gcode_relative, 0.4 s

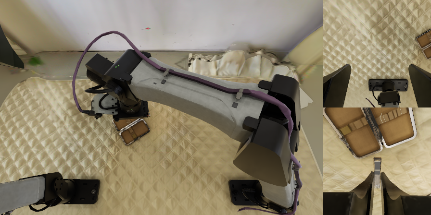R 236 77 79, 0 20 -98, 99 15 3, 9. L 271 354 310, 47 1 -88, 0 -100 -2, 87. Camera 57 -3 547, 41 2 -91, 0 -100 -2

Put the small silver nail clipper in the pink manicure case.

T1 G91 G1 X-9.4 Y29.6 Z-28.9 A1.4 B0.3 C13.9 S0.0
